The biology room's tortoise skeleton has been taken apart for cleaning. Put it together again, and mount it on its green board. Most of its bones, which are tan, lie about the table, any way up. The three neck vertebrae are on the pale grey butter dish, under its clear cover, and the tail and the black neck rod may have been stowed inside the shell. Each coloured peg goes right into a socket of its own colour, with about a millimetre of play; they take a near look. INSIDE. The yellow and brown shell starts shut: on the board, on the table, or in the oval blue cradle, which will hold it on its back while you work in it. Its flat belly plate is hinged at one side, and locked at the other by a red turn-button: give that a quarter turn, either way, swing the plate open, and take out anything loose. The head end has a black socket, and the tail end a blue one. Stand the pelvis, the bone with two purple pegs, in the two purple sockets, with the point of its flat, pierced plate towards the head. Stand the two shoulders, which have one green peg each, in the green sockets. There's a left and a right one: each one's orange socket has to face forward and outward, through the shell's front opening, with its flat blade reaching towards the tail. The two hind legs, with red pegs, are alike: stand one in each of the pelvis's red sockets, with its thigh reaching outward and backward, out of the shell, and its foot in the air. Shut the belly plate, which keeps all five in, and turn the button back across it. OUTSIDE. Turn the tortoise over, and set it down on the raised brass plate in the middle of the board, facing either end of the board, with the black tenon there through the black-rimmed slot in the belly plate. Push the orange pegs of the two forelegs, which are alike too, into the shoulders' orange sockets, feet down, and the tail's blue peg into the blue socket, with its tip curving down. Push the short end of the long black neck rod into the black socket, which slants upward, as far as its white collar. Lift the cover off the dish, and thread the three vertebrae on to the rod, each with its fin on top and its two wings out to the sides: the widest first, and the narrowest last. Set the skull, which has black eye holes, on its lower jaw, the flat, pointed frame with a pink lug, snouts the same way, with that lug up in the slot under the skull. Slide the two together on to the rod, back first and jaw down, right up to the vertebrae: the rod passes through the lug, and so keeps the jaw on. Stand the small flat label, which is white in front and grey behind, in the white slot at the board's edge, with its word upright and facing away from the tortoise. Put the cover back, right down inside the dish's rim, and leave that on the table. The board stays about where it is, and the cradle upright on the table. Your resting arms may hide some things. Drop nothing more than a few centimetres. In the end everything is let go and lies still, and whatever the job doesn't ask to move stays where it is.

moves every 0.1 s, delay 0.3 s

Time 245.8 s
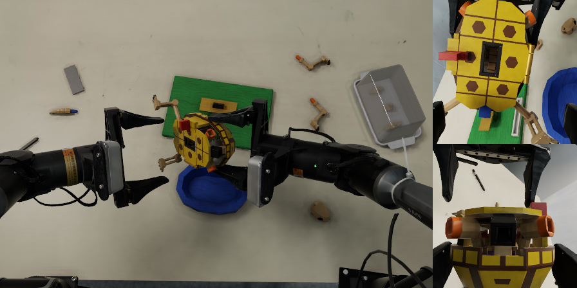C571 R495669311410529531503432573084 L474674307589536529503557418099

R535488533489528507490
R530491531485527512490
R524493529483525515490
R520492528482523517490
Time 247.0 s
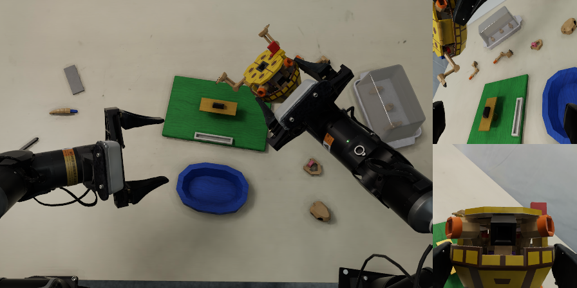C571 R522662335449537578573471562084 L474674307589536529503557418099

R512520513477515502490
R513526511476512493490
R511524506476511495490
R507521501476513501490
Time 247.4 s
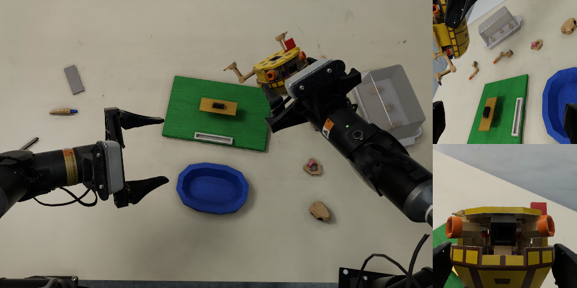C571 R526665339459548578588496548084 L474674307589536529503557418099

R500515497478515510490
R496510497480517515490
R493507496482517518490
R490505495482518520490
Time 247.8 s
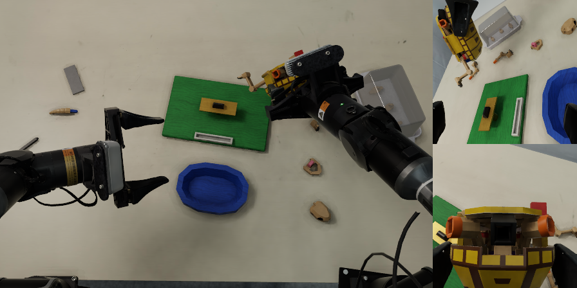C571 R530672339471568568594504535084 L474674307589536529503557418099

R488505495482518520490
R486504494482517520490
R484503493481517520490
R483502492481517520490
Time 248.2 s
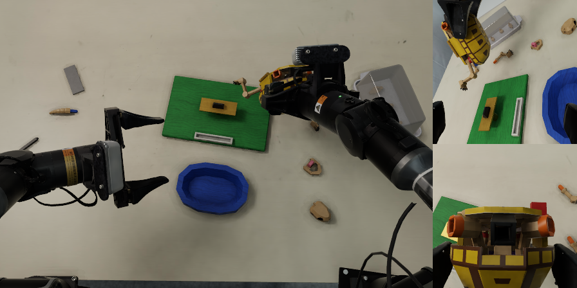C571 R528675336470575559595527514084 L474674307589536529503557418099

R481501491480516520490
R480500491480516520490
R478500490479515519490
R478500490478514519490
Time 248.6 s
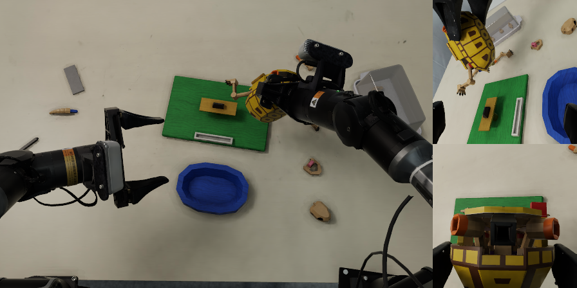C571 R524675333464579550587547488084 L474674307589536529503557418099

R478502491477514519490
R478503491477513519490
R478506493476513518490
R480507495475513517490
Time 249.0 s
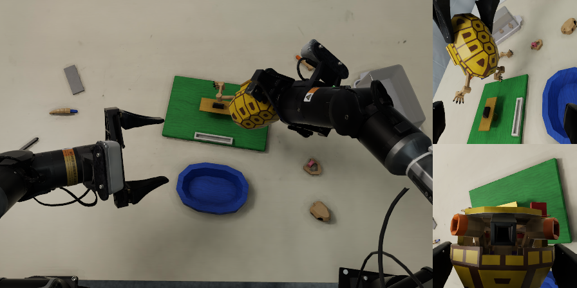C571 R517675330455580540571559462084 L474674307589536529503557418099

R481510498474513517490
R482512500474512517490
R483514502474512517490 L504498503504500500500
R484515504473512517490 L507496506508500500500
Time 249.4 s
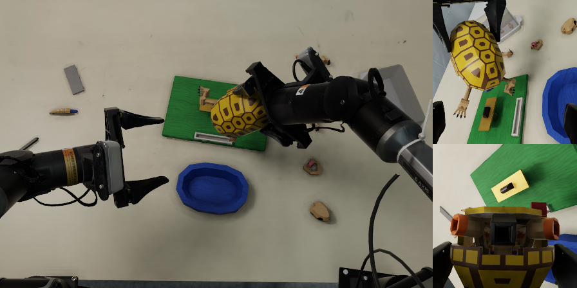C571 R510677327445579528553559439084 L474674307589536529503557418099

R486516506473512517490 L515494516518498500500
R487515508473513518490 L522494524527496501500
R487514510474513519490 L523500529532492505500
R487512512475513520490 L521505530534490509500
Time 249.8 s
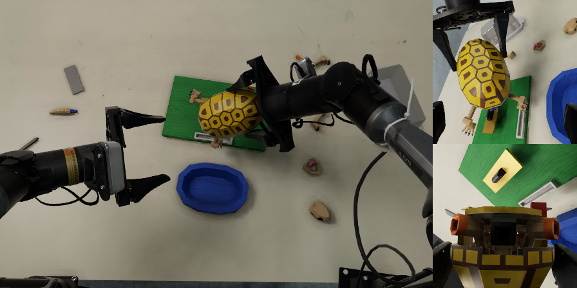C571 R506682329436574518532548418084 L476673308589534530503562421099

R488510515476513521490 L517515526532489516500
R490508516476513521490 L513522523529488521500
R492508518477514522490 L508531516525489527500
R493507520479514522490 L503538511522490531500
